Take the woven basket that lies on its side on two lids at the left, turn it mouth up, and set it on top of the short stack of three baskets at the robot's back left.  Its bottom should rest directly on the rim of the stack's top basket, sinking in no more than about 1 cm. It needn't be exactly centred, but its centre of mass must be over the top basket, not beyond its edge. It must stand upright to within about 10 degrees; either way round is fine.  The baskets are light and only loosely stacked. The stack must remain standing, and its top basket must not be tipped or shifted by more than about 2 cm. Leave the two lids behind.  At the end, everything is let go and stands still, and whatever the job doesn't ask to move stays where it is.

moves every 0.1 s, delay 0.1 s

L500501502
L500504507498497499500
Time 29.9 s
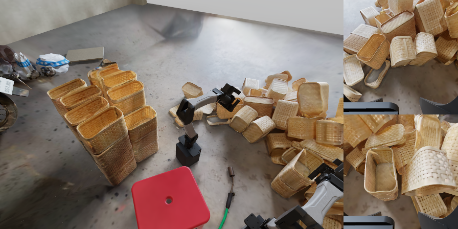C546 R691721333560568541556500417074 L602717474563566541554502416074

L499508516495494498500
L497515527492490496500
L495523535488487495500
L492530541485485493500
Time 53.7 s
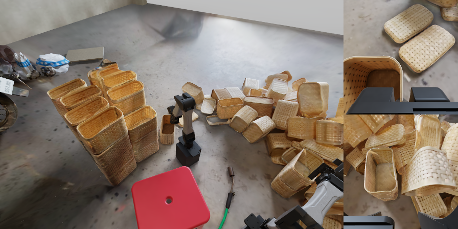C546 R691720333560568541556500417074 L503792499503578562600501493003

hold
L500500500500500500540
L501500500500500500540
L501500499500500499534
L502501498499500499513
L502501498
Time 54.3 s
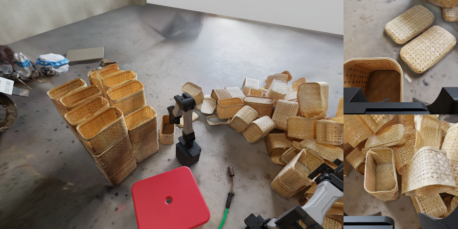C546 R691720333560568541556500417074 L502792499503578563600502493045

L502501498
L502501498
L502492498
L502483498
L502466500
L500451503
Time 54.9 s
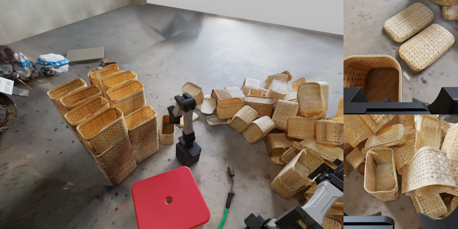C546 R691720333560568541556500417074 L503791498503579561600501493045

L495456509503493502500
L493468510503487502500
L492487507502480502500
L492496508503476503500
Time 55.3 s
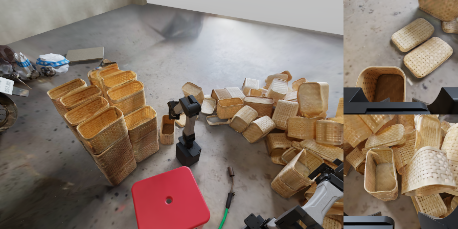C546 R691720333560568541556500417074 L501778501496576565600505500045

L488496512506474505500
L485496515508472506500
L482495518509471506500
L481496518510470506500
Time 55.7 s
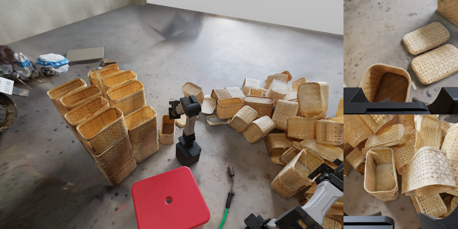C546 R691720333560568541556500417074 L499778502479574564597509521045

L481495517510470507500
L481494518511470507500
L481493518511470507500
L481490520512470508500
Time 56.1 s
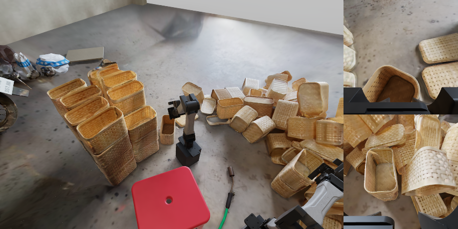C546 R691720333560568541556500417074 L496780505458569559588514546045

L480487523514470508500
L480485524514471509500
L480487523514470508500
L481488520513471508500
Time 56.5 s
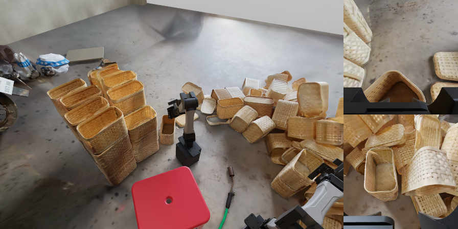C546 R691720333560568541556500417074 L492780508439562550572517567045

L483490519513471508500
L484491516512471508500
L485493513511471508500
L486494510509472507500
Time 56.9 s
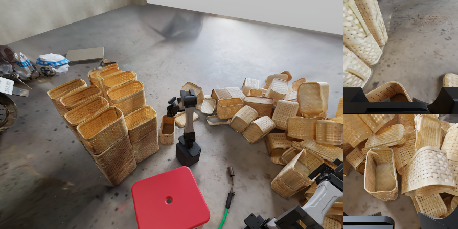C546 R691720333560568541556500417074 L488779514423552537550514585045

L489495505507479505500
L491497503506480505500
L493499501505482505500
L494500504504482505500
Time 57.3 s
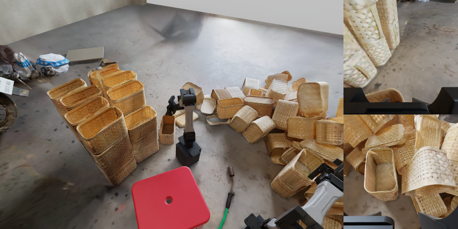C546 R691720333560568541556500417074 L485778517414545523530510595045

L497502503505482505500
L498503501505482505500
L499506498505482505500
L500505495503487504500
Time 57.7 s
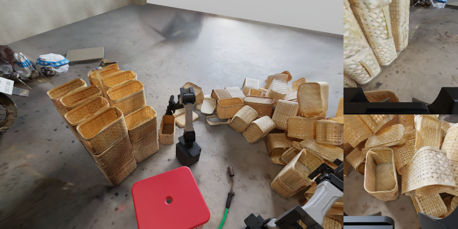C546 R691720333560568541556500417074 L483780519409541510514507599045

L500502494502491503500
L501498495501495503500
L501497500501497502500
L501497504502499502500
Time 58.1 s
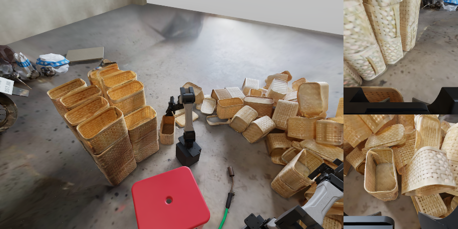C546 R691720333560568541556500417074 L483781517408539502505506600045

L501497505
L501498505
L501498504
L500499503
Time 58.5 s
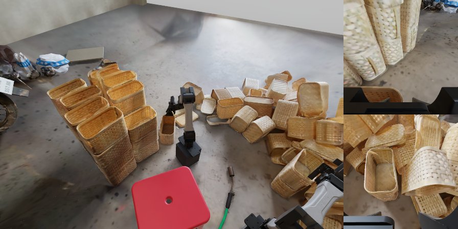C546 R691720333560568541556500417074 L484781517408538501504505600045

hold
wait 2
L501509501501500500500
L501518501502500499500
L502522501503500499500
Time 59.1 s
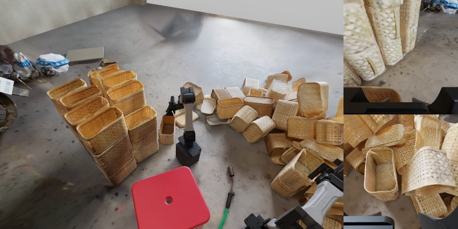C546 R691720333560568541556500417074 L484782518407538502504505600045

L502522500503500499500
L502516500503500499500
L502512499
L502508497
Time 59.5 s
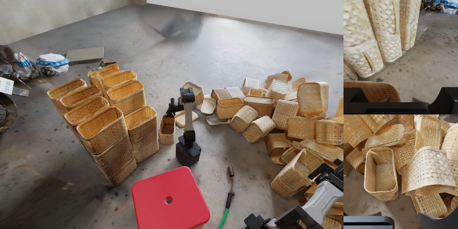C546 R691720333560568541556500417074 L484787519407537502503502600045

L502505497
L502505496
L502505495
L503505495499500498460
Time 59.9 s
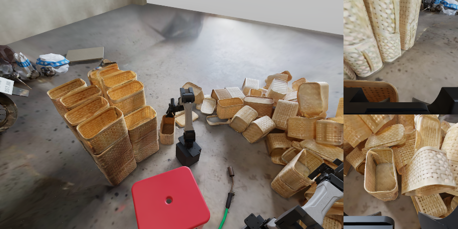C546 R691720333560568541556500417074 L484787519407537503503501600045

L502505495499500498460
L502503497500500499470
L502503497499501499491
L502503498
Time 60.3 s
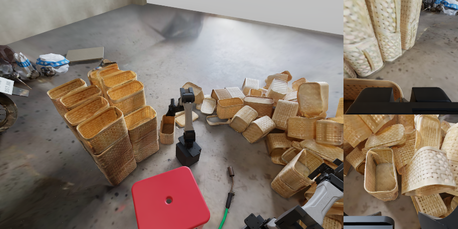C546 R691720333560568541556500417074 L484788519407537503503500600003

L502503498
L501503497
L502497497
L503491498
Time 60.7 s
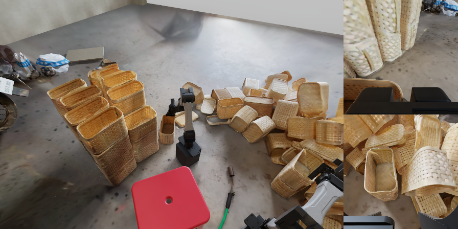C546 R691720333560568541556500417074 L484788519407537503503499600003

L504480497
L505470498
L504460500
L502451503
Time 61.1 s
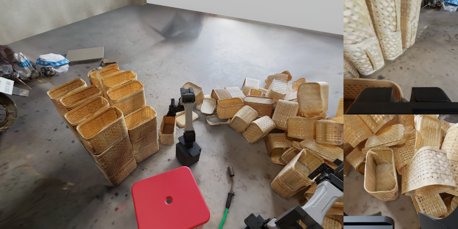C546 R691720333560568541556500417074 L486786517408540502504503600003

L499458505503499502497
L497468507503499503497
L496477508503499503497
L496480508503499503497
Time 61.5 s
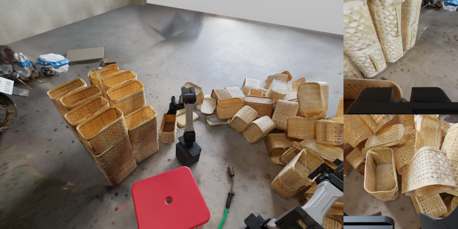C546 R691720333560568541556500417074 L487780516409541502504504600003

L496480509504499503497
L496480510505499503497
L496481510505499503497
L496484507504499503497
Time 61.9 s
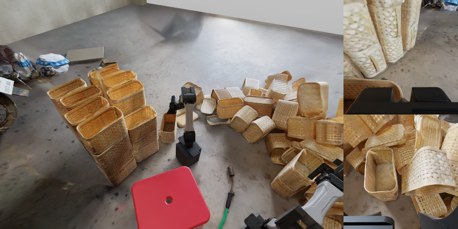C546 R691720333560568541556500417074 L487778517409541502504504600003

L497489503502499503497
L497495499
L498499497
L499500498
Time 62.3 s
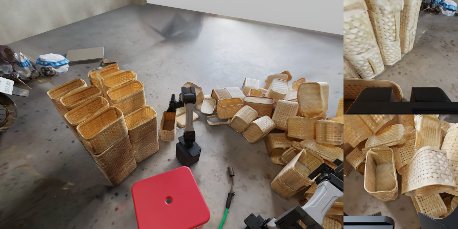C546 R691720333560568541556500417074 L486775519408539503504501600003

hold
hold
hold
hold
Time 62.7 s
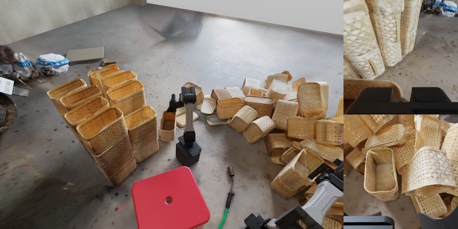C546 R691720333560568541556500417074 L486775518408538503503501600003

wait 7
L505489498500503500497
L509477497500505500497
L517456494499510501497
L523440493500513501497
L526432491498515501497
L526434489496516502497
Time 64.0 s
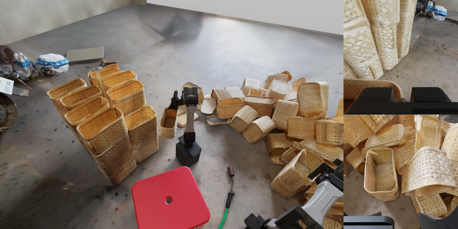C546 R691720333560568541556500417074 L491760518408537512512498599003

L526439486494516502497
L526444483492516502497
L526446483491516502497
L525443485491516502497
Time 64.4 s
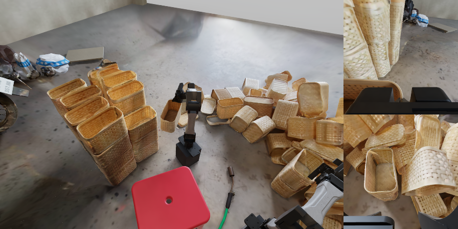C546 R691720333560568541556500417074 L499738516410533527527496596003

L526438488492517502497
L527436490494517501497
L527436488494517502497
L526439487493517502497
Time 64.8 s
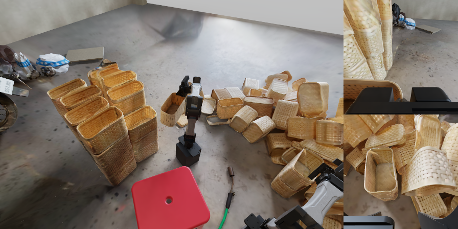C546 R691720333560568541556500417074 L507716513414531540542498591003

L525440486492517503497
L524440485493516504497
L523440484493516505497
L521440483494515506497
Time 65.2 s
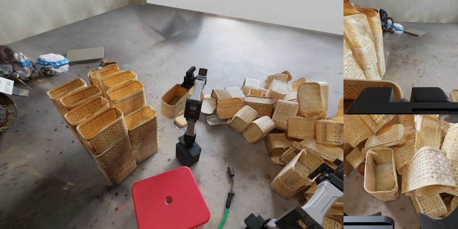C546 R691720333560568541556500417074 L515693511420529553555499583003

L517440480494515507497
L514440479494514508497
L500457475493512508497
L488474473492510508497
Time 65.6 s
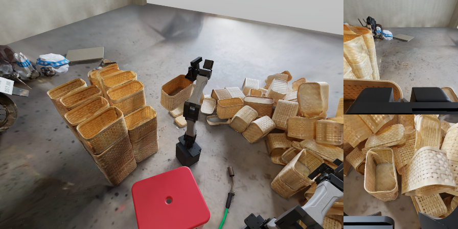C546 R691720333560568541556500417074 L521670505428524565567498574003

L481489471490509508497
L476496471492508506497
L472502473493508504497
L471508476494508503497
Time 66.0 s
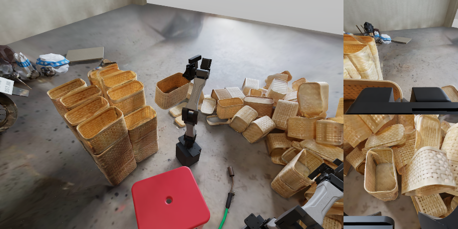C546 R691720333560568541556500417074 L514663494430523568570505571003

L485506490496509502497
L488505494497510501497
L486504495498511501497
L478506490498510501497
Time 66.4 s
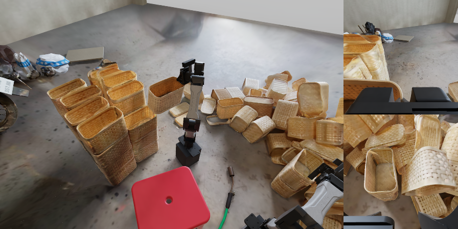C546 R691720333560568541556500417074 L504665485430525567571509570003

L487502495499510501497
L490499496500513501497
L488500498500515502497
L478502491500513502497
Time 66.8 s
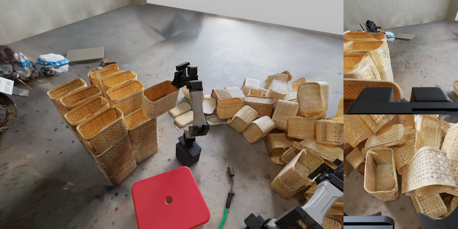C546 R691720333560568541556500417074 L495666476430526567571509570003

L489502501500514502497
L492499505501518502497
L490496505502520503497
L480496496502517504497
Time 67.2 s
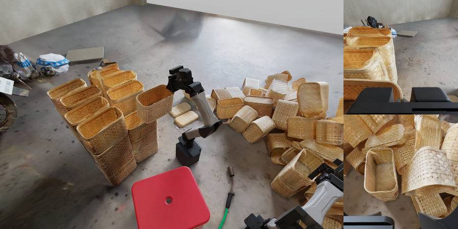C546 R691720333560568541556500417074 L486669468431529566570508571003

L489495502502518505497
L494494509502521505497
L494495511502520505497
L490495505501516505497
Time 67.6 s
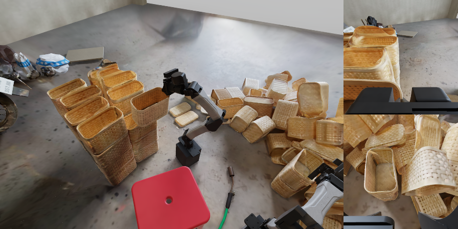C546 R691720333560568541556500417074 L480670462433529568573507568003

L490495503501513505497
L494494505501512505497
L496492504501511506497
L495492503501510506497
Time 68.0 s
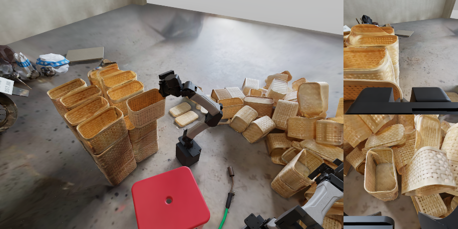C546 R691720333560568541556500417074 L475671461437530572576506565003

L496491502501508506497
L495490502501508506497
L495490502501507506497
L496489502501507506497
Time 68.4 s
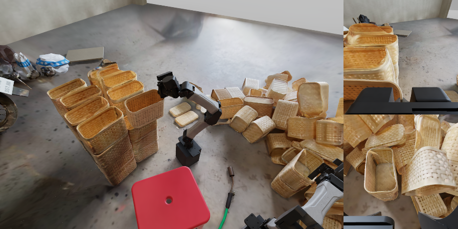C546 R691720333560568541556500417074 L474672460439530573578505562003

L498489503501506506497
L500488505501506506497
L500488505501505506497
L500488504501505506497
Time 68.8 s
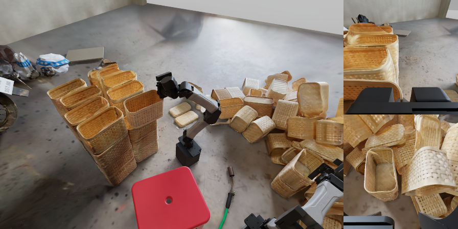C546 R691720333560568541556500417074 L473672459440530574579505562003

L499489504502505506497
L499490504501504506497
L498493503501503505497
L497494502501502504497
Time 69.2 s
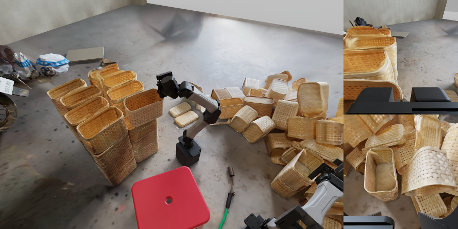C546 R691720333560568541556500417074 L473671460442528576580507559003

L497496501500501503497
L498498500
hold
hold
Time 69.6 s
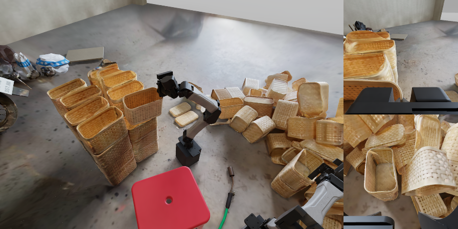C546 R691720333560568541556500417074 L473669461442526577581509557003

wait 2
L497501499
L494502499
L492503499
L492503499
L492504499
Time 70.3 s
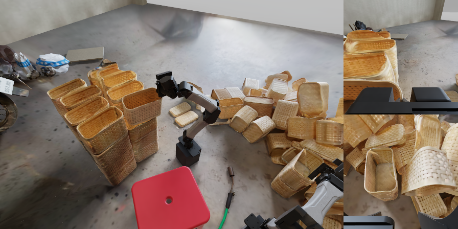C546 R691720333560568541556500417074 L472670461442526577581509558003

L491505499499499499497
L490506499
L490507499
L493508499
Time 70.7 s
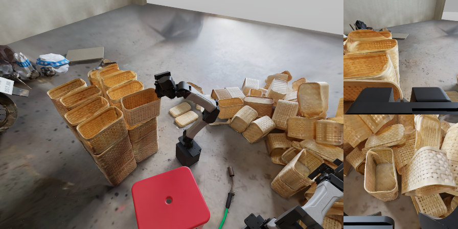C546 R691720333560568541556500417074 L469670460442527577581509558003

L496509499
L497511499
L498513499
L499513499
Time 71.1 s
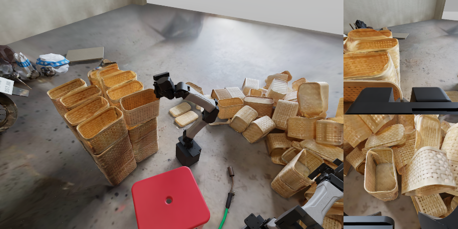C546 R691720333560568541556500417074 L468672460442527577581509558003

L500512499
L500511499
L500511499
L501511499
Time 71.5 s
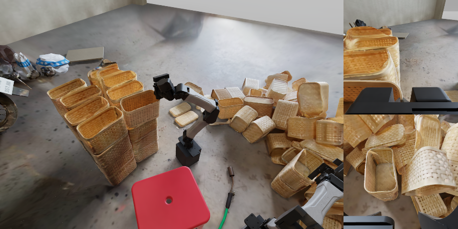C546 R691720333560568541556500417074 L468674460442527577581509558003

L500512499
L500512499
L499514499
L499515499
